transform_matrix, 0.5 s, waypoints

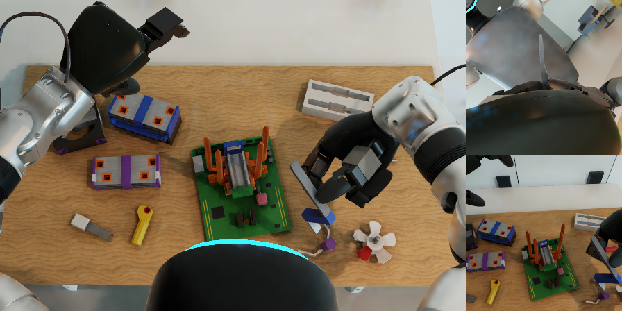R 232 -78 178, -84 53 14, 25 58 -77, 2, tips -29 81 131, -26 90 124, -56 40 57. L 380 130 225, 41 -39 -82, 56 -60 57, 79, tips 11 38 133, 9 130 136, 43 42 57. Camera 0 0 859, 38 4 -92, 9 -100 -1
right matrix: 0.492 0.245 -0.836 0.232 0.613 0.584 0.532 -0.078 0.618 -0.774 0.136 0.178; gripper: 0.002; thumb: -0.029 0.081 0.131; index: -0.026 0.090 0.124; middle: -0.056 0.040 0.057
left matrix: 0.718 0.560 0.413 0.380 0.695 -0.602 -0.393 0.130 0.028 0.569 -0.822 0.225; gripper: 0.079; thumb: 0.011 0.038 0.133; index: 0.009 0.130 0.136; middle: 0.043 0.042 0.057

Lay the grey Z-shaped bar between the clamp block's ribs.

right matrix: 0.746 0.383 -0.545 0.234 0.314 0.520 0.794 -0.061 0.588 -0.763 0.267 0.187; gripper: 0.000
left matrix: 0.717 0.561 0.413 0.380 0.696 -0.600 -0.394 0.130 0.027 0.570 -0.821 0.225; gripper: 0.083; index: 0.009 0.129 0.136
